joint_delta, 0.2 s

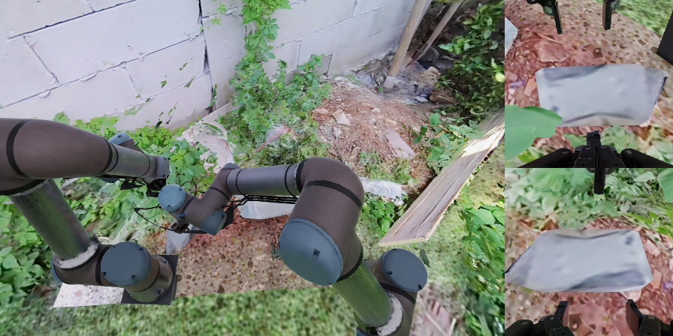R joints 154 -54 95 -136 -98 195, 211 261 119, 16 1 -99, 74 -66 12, 64. L joints 88 -73 135 -133 -117 -36, 327 379 91, -30 -44 -85, -66 74 -15, 0. Camera -194 9 1123, 54 3 -84, 3 -100 -2

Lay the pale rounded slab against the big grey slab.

R508514482504498497501 L502503499501503502499
